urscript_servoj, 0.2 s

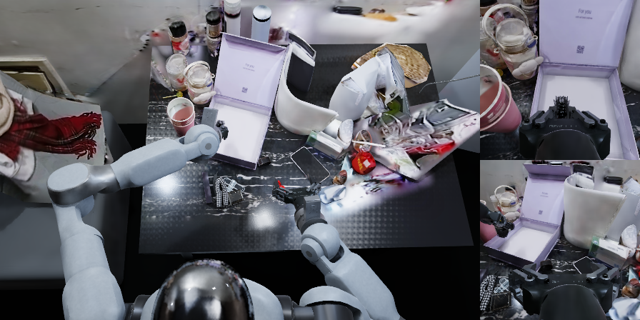R joints -88 40 18 136 59 -34 38, 426 -217 175, 82 12 -56, 14 -99 -2, 102. L joints 1 -62 57 -85 -113 26 -55, 630 13 103, 57 -14 -81, -22 -98 1, 20. Camera 3 -36 1371, 37 -2 -93, 0 -100 2
servoj([-1.5421, 0.7005, 0.3090, 2.3785, 1.0230, -0.5891, 0.6589]) # right
rq_move(0) # right
servoj([0.0206, -1.0822, 0.9897, -1.4829, -1.9780, 0.4625, -0.9588]) # left
rq_move(206) # left

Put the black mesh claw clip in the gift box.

servoj([-0.0192, -1.1096, 1.0233, -1.3850, -1.9520, 0.4839, -0.8663]) # left
rq_move(255) # left
